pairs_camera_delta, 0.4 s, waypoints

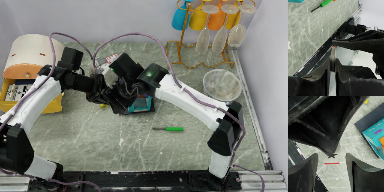R -93 33 840, -58 27 77, 45 -68 58, 45. L -114 18 843, 82 23 52, 57 -27 -77, 7. Camera 960, 3 -52 -85

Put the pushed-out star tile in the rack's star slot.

R: position x=+17 y=-1 z=-13 rotation rx=+0.0 ry=+0.1 rz=+0.4 grip=+1 | L: position x=-1 y=-3 z=-2 rotation rx=+0.9 ry=-0.1 rz=+0.0 grip=-7
